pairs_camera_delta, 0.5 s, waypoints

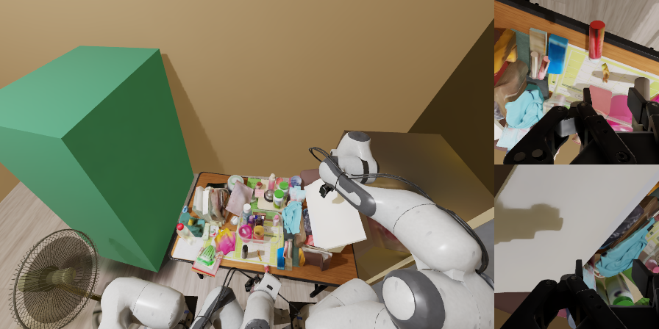R 365 128 967, -2 65 76, -80 44 -40, 54. L 70 473 906, 13 7 99, -97 23 11, 44. Camera 1123, 2 -66 -75

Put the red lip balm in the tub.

R: position x=+3 y=-8 z=+5 rotation rx=-0.4 ry=-0.5 rz=-0.9 grip=-1 | L: position x=+13 y=+26 z=+31 rotation rx=+0.2 ry=-0.3 rz=-2.4 grip=-1
